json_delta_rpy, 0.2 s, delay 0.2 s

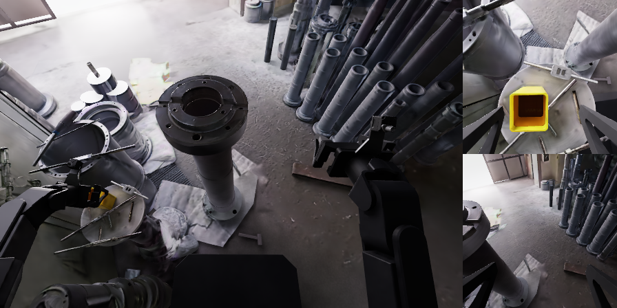R 481 -220 400, 93 2 -37, 0 -100 -4, 99. L 450 486 126, 44 -7 -89, -12 -99 2, 86. Base. Camera 217 23 784, 50 0 -86, 1 -100 0

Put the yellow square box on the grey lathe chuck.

{"left": {"position": {"x": -0.7, "y": 3.6, "z": -4.5}, "rotation": {"roll": 0.4, "pitch": 0.5, "yaw": 0.0}}}
